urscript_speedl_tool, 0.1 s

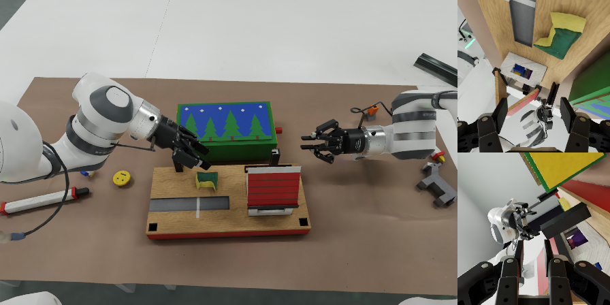R 228 691 519, -100 -1 -5, 2 85 -53, 26. L -57 654 437, 77 61 -17, -10 38 92, 71. Camera 827, 0 82 57, 100 0 0

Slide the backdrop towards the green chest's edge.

speedl(in_tool([0.117, -0.013, -0.017, 0.01, 0.00, -0.48]), a=5) # right
rq_move(180) # right
speedl(in_tool([0.012, 0.090, -0.064, -0.16, 0.41, 0.11]), a=5) # left
rq_move(51) # left
